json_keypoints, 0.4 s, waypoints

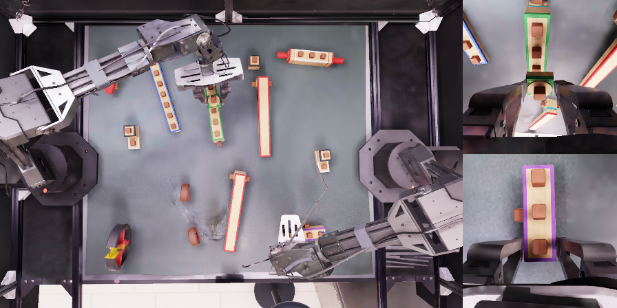R -194 -189 16, 3 -37 -93, -100 -7 0, 31. L 166 36 119, -37 -7 -93, 17 -99 0, 30. Camera 0 -1 846, 4 -1 -100, -1 -100 1
{"right": {"points": [-196.8, -143.7, 127.1, -168.1, -186.8, 15.9, -218.9, -190.4, 15.8]}, "left": {"points": [210.3, 44.0, 229.8, 170.6, 11.1, 118.6, 162.0, 60.8, 118.4]}}

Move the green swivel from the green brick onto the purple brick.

{"right": {"points": [-196.2, -142.1, 147.9, -181.0, -185.1, 36.4, -201.0, -186.7, 36.1]}, "left": {"points": [194.9, 47.1, 234.1, 148.2, 26.1, 125.1, 146.2, 46.0, 123.9]}}
